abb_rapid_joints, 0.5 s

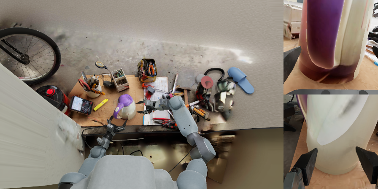R joints -27 67 -14 53 13 14 -65, 518 15 227, 4 89 -45, 99 1 10, 61. L joints 78 -73 -16 -73 -25 -32 23, 460 126 200, 89 -45 -1, -44 -88 17, 101. Camera 55 -49 1499, 41 2 -91, 3 -100 -1
T_ROB_R: MoveAbsJ [-27.2,67.3,-14.4,53.2,12.6,14.0,-64.7], vmax, fine, tool0;
T_ROB_R: g_MoveTo 60.8;
T_ROB_L: MoveAbsJ [77.7,-73.0,-16.4,-72.8,-24.9,-32.3,22.5], vmax, fine, tool0;
T_ROB_L: g_MoveTo 101.4;

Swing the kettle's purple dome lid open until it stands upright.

T_ROB_R: MoveAbsJ [-39.8,60.8,-5.9,70.4,22.8,6.1,-56.9], vmax, fine, tool0;
T_ROB_R: g_MoveTo 0.0;
T_ROB_L: MoveAbsJ [85.8,-72.9,-18.2,-81.0,-22.5,-31.2,16.4], vmax, fine, tool0;
